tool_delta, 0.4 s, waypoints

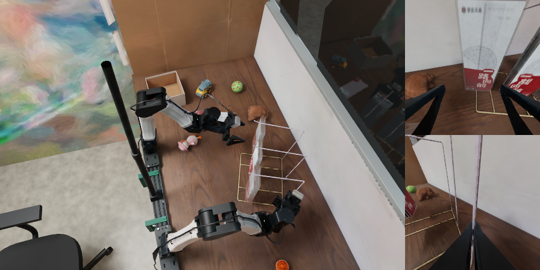R 384 1092 388, 60 16 78, 79 1 -61, 3. L 187 1067 672, 96 26 -9, -8 -3 -100, 91. Camera 1240, 0 85 52, 100 0 0

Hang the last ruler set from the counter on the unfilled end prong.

R500500500500500500497 L467436462500451503501
